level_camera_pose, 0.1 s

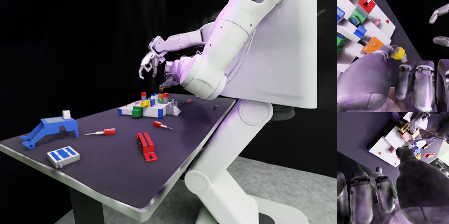R -119 68 1076, 16 93 -33, 97 -21 -13, 54, tips -44 -63 202, -42 -126 201, -18 -75 99, 1 -78 90, 19 -87 80. L -43 117 997, -88 36 31, 31 -7 95, 13, tips -40 85 193, -39 107 194, -17 75 101, 3 76 93, 21 82 84. Camera 243, 0 26 97, 100 0 0
R470517519516593467597479487054t500500500i500500500m500500500r500500500l500500500 L489529499412536531531493595013t500500500i500500500m500500500r500500500l500500500

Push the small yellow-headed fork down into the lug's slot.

R470517519515593467597479487055 L489530499412537531531494595000
